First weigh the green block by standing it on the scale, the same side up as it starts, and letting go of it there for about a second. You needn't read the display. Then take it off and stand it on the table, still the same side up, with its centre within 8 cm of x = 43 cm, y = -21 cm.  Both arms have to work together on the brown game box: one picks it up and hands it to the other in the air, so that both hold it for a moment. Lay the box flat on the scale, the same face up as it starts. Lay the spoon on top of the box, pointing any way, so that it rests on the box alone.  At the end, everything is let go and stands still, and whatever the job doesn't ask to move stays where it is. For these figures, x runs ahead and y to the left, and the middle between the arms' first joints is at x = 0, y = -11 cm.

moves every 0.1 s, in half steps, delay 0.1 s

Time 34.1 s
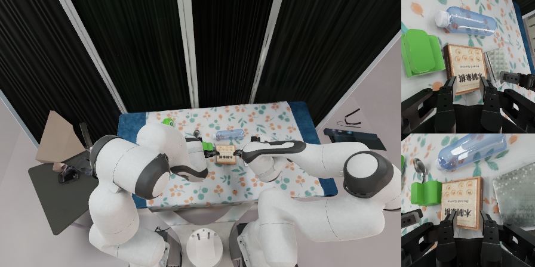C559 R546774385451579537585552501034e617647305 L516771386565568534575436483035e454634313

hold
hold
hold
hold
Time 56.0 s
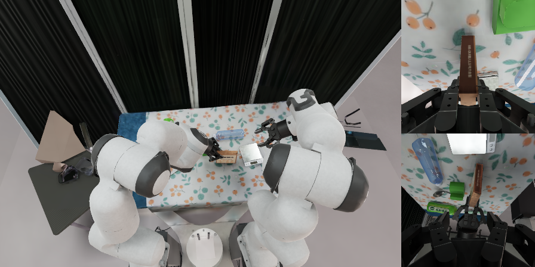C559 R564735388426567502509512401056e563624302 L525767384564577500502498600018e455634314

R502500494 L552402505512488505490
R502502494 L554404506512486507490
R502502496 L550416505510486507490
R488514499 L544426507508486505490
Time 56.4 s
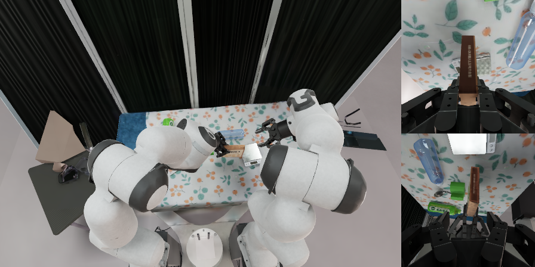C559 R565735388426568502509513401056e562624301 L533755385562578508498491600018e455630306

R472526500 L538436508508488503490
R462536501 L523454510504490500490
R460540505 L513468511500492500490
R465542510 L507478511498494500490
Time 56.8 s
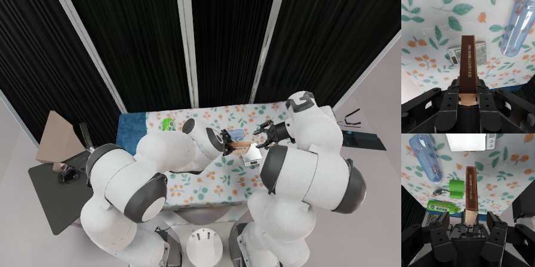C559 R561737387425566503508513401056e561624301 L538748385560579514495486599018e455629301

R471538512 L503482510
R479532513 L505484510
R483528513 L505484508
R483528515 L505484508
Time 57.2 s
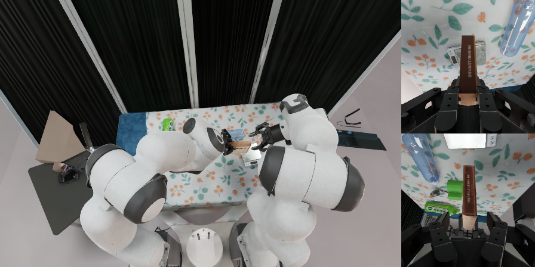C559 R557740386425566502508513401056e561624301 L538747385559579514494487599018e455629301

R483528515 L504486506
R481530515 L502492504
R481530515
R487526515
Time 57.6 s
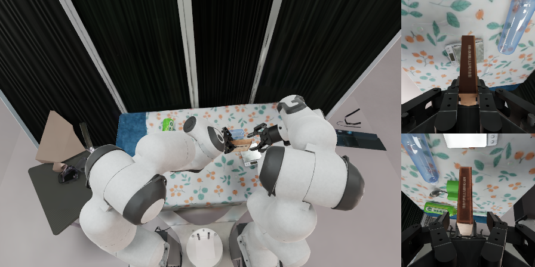C559 R555742386425567503508513401056e561624301 L539745387560579515492487599018e455628301

R491522513
R493518514
R495516514 L500502496
R495516514
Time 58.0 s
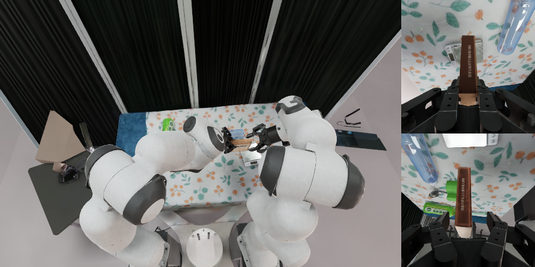C559 R555743386425566502508513401056e561624302 L538745387559579515492487599018e455628301

R495516514
R495514512
R495508510
R497504508
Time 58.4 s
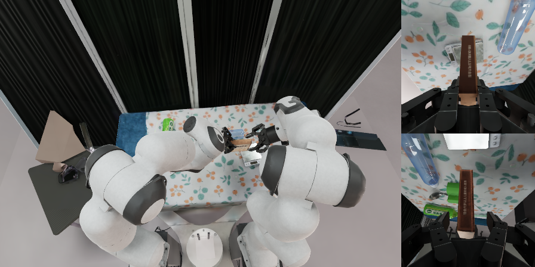C559 R554744387426567503508513401056e562624302 L539745387559579515492487599018e455628300

R502498506
R502496504
R502494504
R502496502
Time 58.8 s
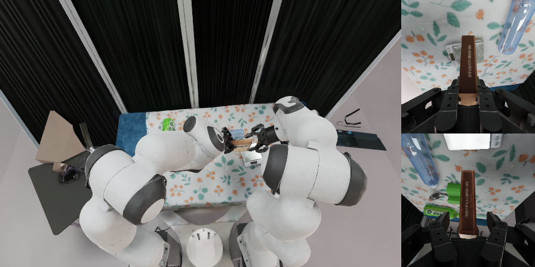C559 R554745388426567503508513401056e563624303 L539745386560579515492487599018e455628301

hold
hold
hold
hold
R500498498498500500460
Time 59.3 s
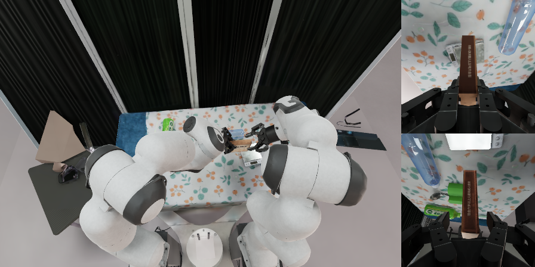C559 R554745388426568503508514401056e563624303 L538745386560579515492488599018e455628301

R500498498498500500460
R500498498498500500460
R500498498498500500460
R500498498498500500465
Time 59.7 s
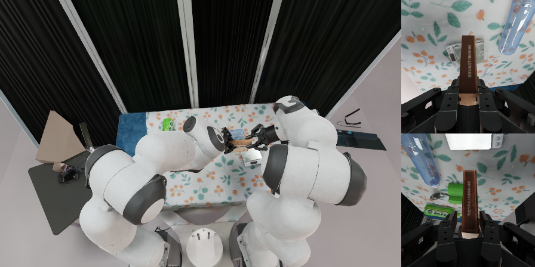C559 R554745388426568503508514401030e563624303 L538745386560579515492488599018e455628301

R500498498498500500474
R502498500498500500481
R502498500498500500482
R502498500498500500483
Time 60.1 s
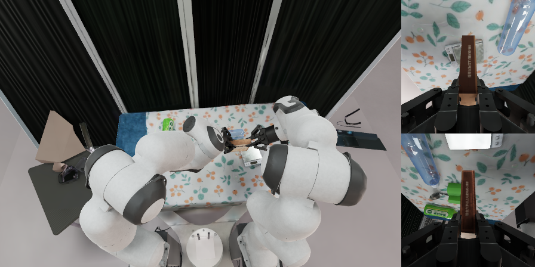C559 R554745388426567503509513401017e563624303 L538745387560579515492488599017e455628301

R502498500498500500483
hold
hold
hold
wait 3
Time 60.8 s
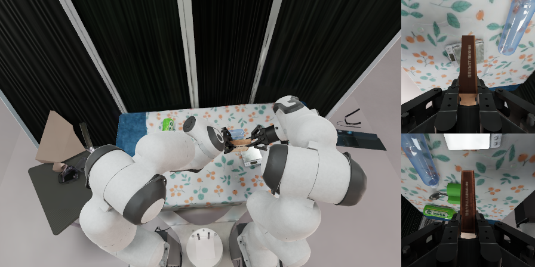C559 R554745388426568502509512401017e563624303 L538745387560579515492488599017e455628301

hold
hold
L502500500502500500538
L502500500502500500538
L502500500502500500538
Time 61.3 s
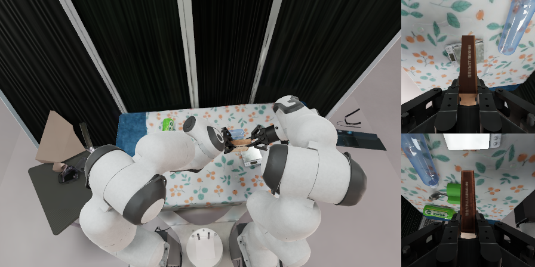C559 R554745388427568502508512401017e563624303 L538745386560579515492487599022e455628300

L498502502500498500528
R498504496 L496502506500498500519
R497504492 L491502507500496500510
R497504492 L491502507
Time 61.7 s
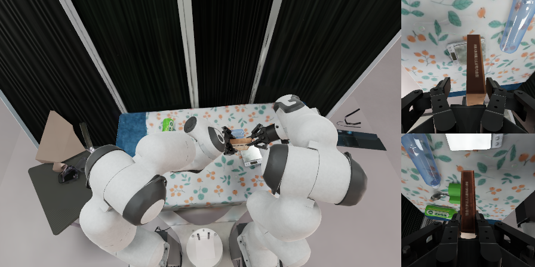C559 R554744389427568502508512401017e563624303 L539745386560579514494487599054e455628300

R498504494 L491502507
R500504494 L493500508
R500504494 L496500506
R500502494 L498500504
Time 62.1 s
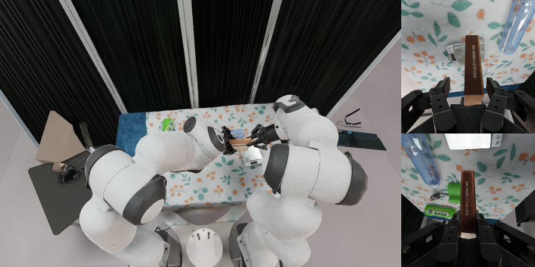C559 R554744389426567502508512401017e564624303 L539745386560579515493487599055e455628300

R500502496
hold
hold
L486480495
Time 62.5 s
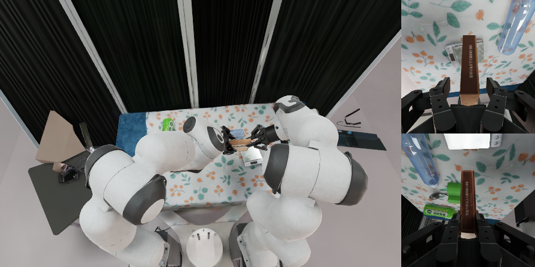C559 R554745388426567502509512401017e564624303 L538745386560579515492487599055e455628300

L468458492
R506504502508494503490 L446444496502512504500
R510506505514490505490 L428436499503522508500
R510508505514490505490 L436450498501520508500
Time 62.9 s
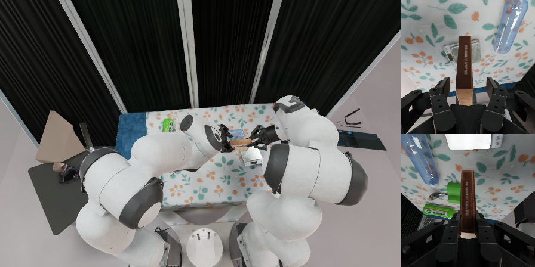C559 R554745388426567502510514402017e564625303 L535741388559579516494484599055e453627297

R515514509519484509490 L440470504501528512500
R519520513527478512490 L445490508503536516500
R525524518533472516490 L445500518505544520500
R531526522537470516490 L442502530507550522500
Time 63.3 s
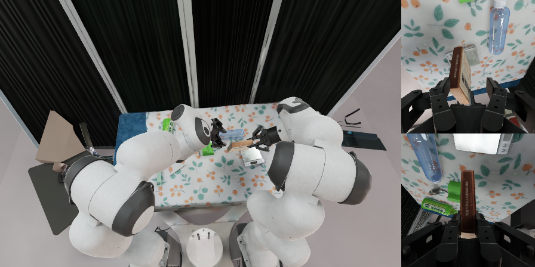C559 R556746388424565503518526405017e568625305 L525736390556582511508481598055e448625293

R532526526539468519490 L443502538507552522500
R532526528539466519490 L447506545509552521500
R530526530539466519490 L451518545509552521500
R528526530539466521490 L455528543507552522500
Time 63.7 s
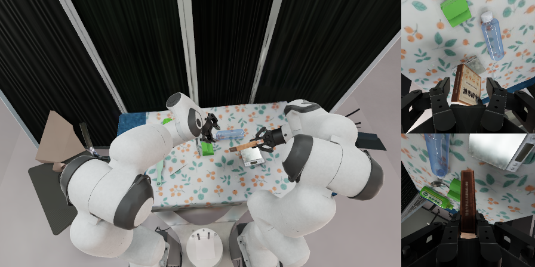C559 R561750389419559503530545416017e578628309 L516735395549587504533477592055e447626295

R528526530539466521490 L459542539506554524505
R528526528539464521490 L461552540506554524505
R528526528539464521490 L465560538507554522500
R526528528539466521490 L466566536507552522500
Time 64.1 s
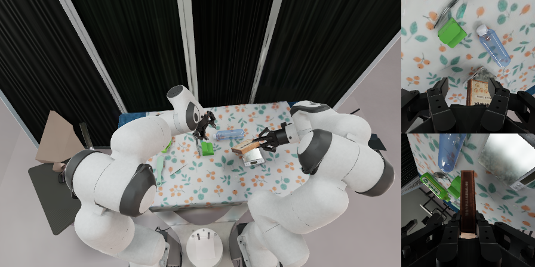C559 R565753391415552500539563433017e590633314 L509739399540592498557477579060e448627302

R526528528541466521490 L464568536507552522500
R526530526541466521490 L464568536506552524500
R526530526541466521490 L464568536508552525500
R526530528539466521490 L464568536508552525500
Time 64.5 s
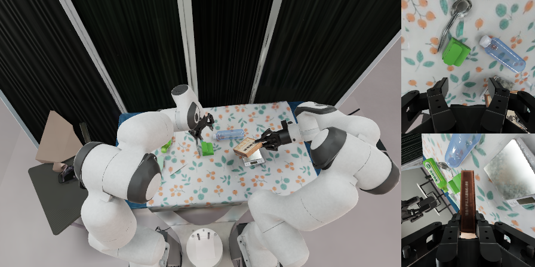C559 R569757392411546496543578455017e601640318 L504748403529596495576480562060e449630309

R526530528539466521490 L463568538508552525500
R526530528539466521490 L463568540510552525500
R528532528541466519490e560580538 L463570542510552525500
R528532528541466519490e554580538 L465570544512552525500
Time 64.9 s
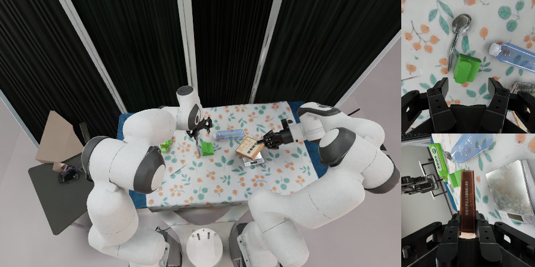C559 R572762394409540489542588479017e610649321 L499757406517598494591487540060e451634315

R526536526535470516490 L467568542513550523500
R518536525529474514490 L471562540511544521500
R513532523521478511490 L478552535509536519500
R505534520514484507490 L484540529507528514500
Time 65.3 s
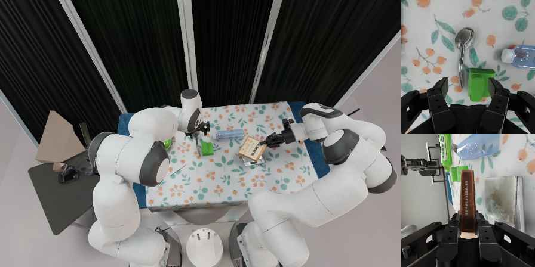C559 R576766395408536484536593501017e616657325 L494765410507600497598494518060e452637320

R503534518506490504490 L490528525505520512500
R501532516502494502490 L493522522505516510500
R501528514 L493518522505514508500
R501526512 L491518519503512508500
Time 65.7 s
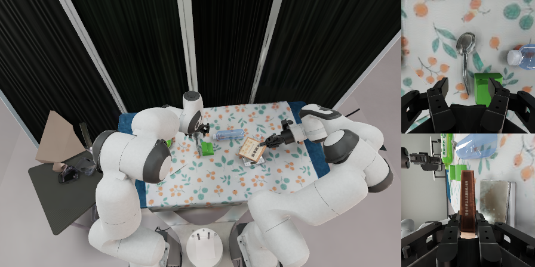C559 R577770396408534482534594506017e619662327 L493769411503600498600497509060e453639323

R501522512 L491516517503510508500
R499522514 L493514518504508506500
R499524514 L495512516504506506500
R499522514 L497512516502506506500
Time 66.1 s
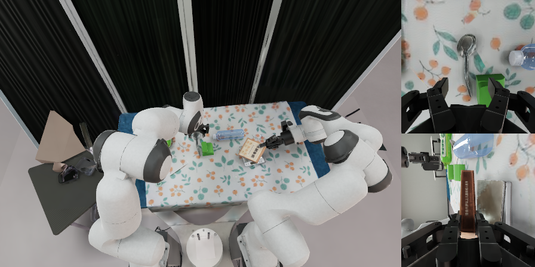C559 R577772395408533481533594506017e620664327 L492769412502600499600498506060e453639323

R499520514 L497512514502506506500
R499516516 L497512514502506506500
R499514516 L497510512502504504500
R499510514 L499508510
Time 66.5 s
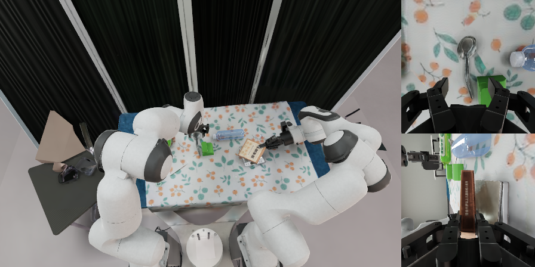C559 R577774396408533481533594506017e620665328 L492770413501600500600499504060e454640324

R499508510 L500504506
R500504506
hold
hold
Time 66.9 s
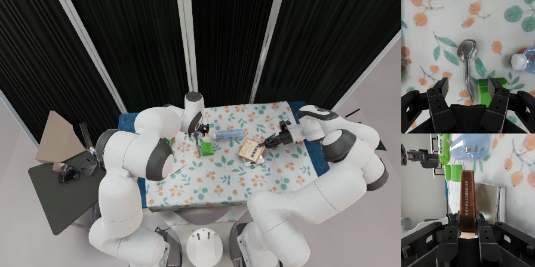C559 R577775397408534480533594507017e620666330 L492771414500600500600500503060e454641325

hold
hold
hold
hold
R500500498500500500517
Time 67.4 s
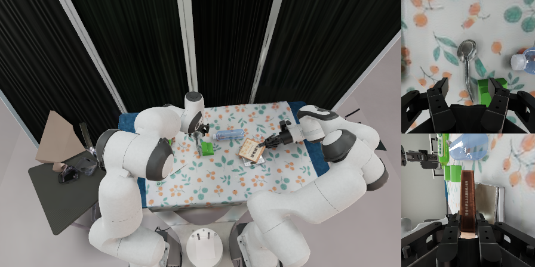C559 R577775397408534480534594507017e620667330 L492771414500600500600500503060e454641325

R500500498500500500517
R500502498500500500530
R500502498500500500522
R500502498500500500526
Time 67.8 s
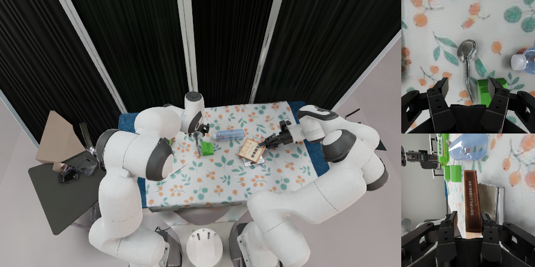C559 R577775397408534480534594506037e620667330 L492771414500600500600500503060e454641325

R500504498502500500518
R500504498502500500522
R498504498502500500514
R498506498500500500525
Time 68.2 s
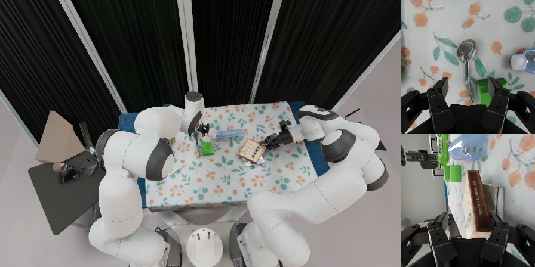C559 R577775397408535480534594507063e620667330 L492771414500600500600500503060e454641325

R498506498500500500518
R512504501500500500509
R526502506
R540494509
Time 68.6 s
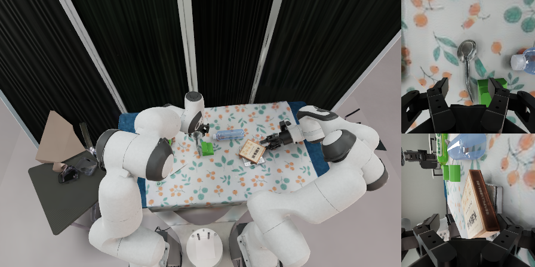C559 R577776397408535480534594506085e620667330 L492771414500600500600500504060e454641325

R547486513
R557450514
R561414514
R557376512
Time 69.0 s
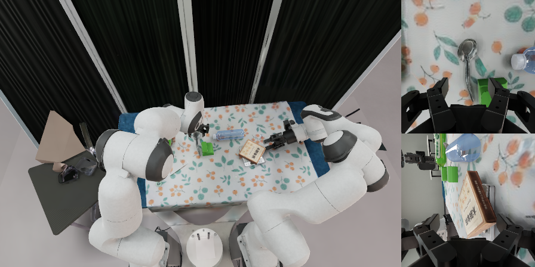C559 R583774399409536481535593507085e621667329 L492771414500600500600500504060e454641324

R550348507500498500500
R550350501503498484500
R552360495506498468500
R545392489504498466500
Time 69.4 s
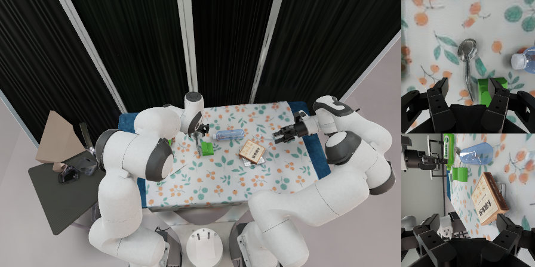C559 R593759401410539482538592509085e619660325 L492771414500600500600500504060e454640324

R531420480504498470500
R512452477499496480500
R499476478499498490500
R493492482
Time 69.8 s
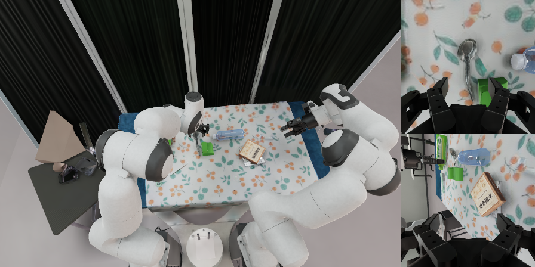C559 R599747401417553483551585512085e612650321 L492771414500600500600500504060e454640324

R491496485
R495496490
R496494494
R496492496
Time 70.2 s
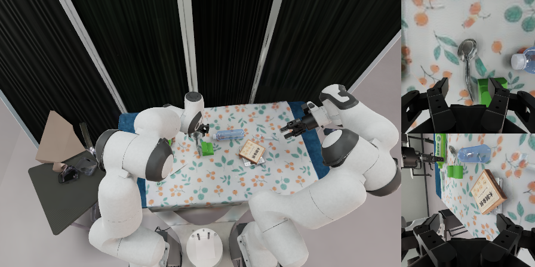C559 R599747399417553482551585511085e611649320 L492771414500600500600500504060e454640324

R496492498
R496494498
R498496500
hold
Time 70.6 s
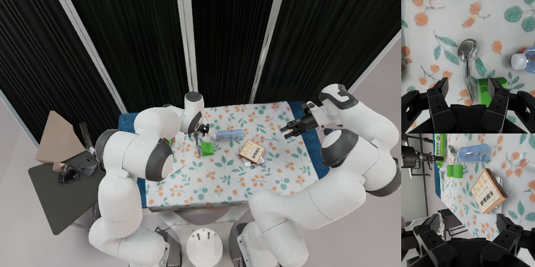C559 R598746399418554482552584511085e610648320 L492771414500600500600500504060e454640324

hold
hold
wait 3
L500522498
L500542498
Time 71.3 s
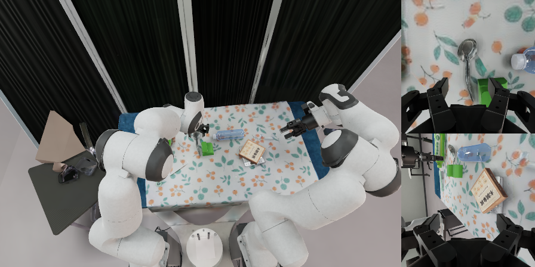C559 R598746399418554482553584511085e610647319 L492771414500600500600500504060e454641325

L500562496500498500494
L500570498498498502494
L500570502
L502550506
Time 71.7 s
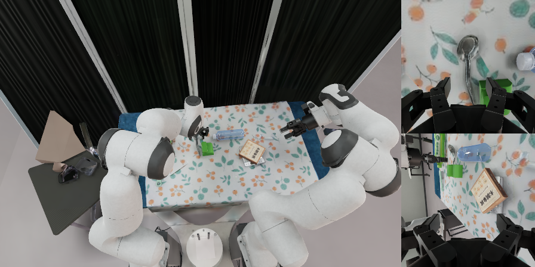C559 R598746399418554482553584511085e610647319 L491777412500600500600500505054e455642327

L501542510
L501534512
L503530514
L503530514
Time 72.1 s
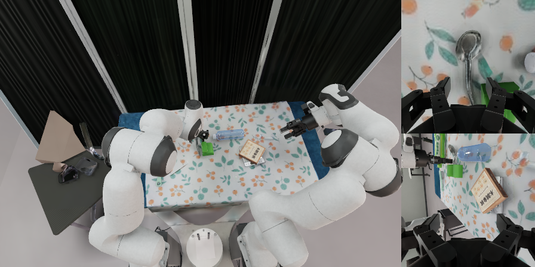C559 R598747399418554482553584511085e610647319 L491783411500600499600500505054e456645329

L503530514
L503530514
L501530516
L501526516
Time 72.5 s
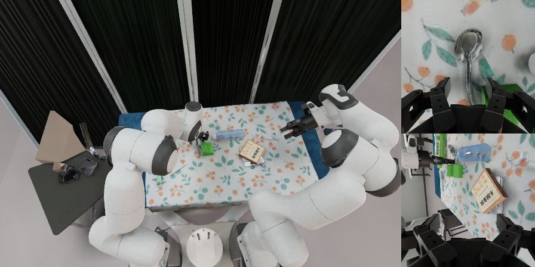C559 R598747399417554482552584511085e610647319 L491786411500600499600500505054e456646331

L503520516502498502460
L503516516502500502460
L503512516502500502460
L503510516502500502460
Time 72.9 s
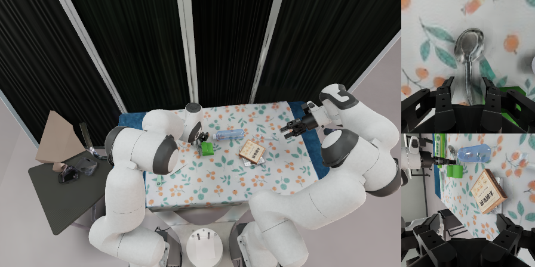C559 R598747399417554482552584511085e610648319 L491787411500600499600500505036e457647331

L501510514500500502469
L501510512500500502479
L501510510500500502488
L500510504500500502490
